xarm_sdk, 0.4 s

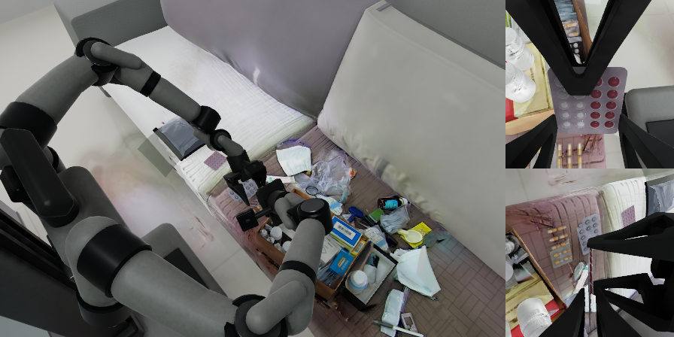R 375 -113 228, 5 60 -80, 11 79 60, 9. L 373 -79 199, -10 -73 -67, -99 10 4, 51. Camera 69 -431 1042, 36 43 -83, 77 -64 0
right.set_servo_cartesian([375.1, -112.6, 227.9, 143.1, -1.5, 173.1])
right.set_gripper_position(84)
left.set_servo_cartesian([372.6, -78.8, 199.3, 176.4, -47.7, -93.1])
left.set_gripper_position(481)

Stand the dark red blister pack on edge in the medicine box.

right.set_servo_cartesian([375.1, -112.9, 226.9, 143.3, -1.5, 173.2])
right.set_gripper_position(0)
left.set_servo_cartesian([372.5, -78.6, 199.1, 176.3, -47.9, -93.0])
left.set_gripper_position(442)
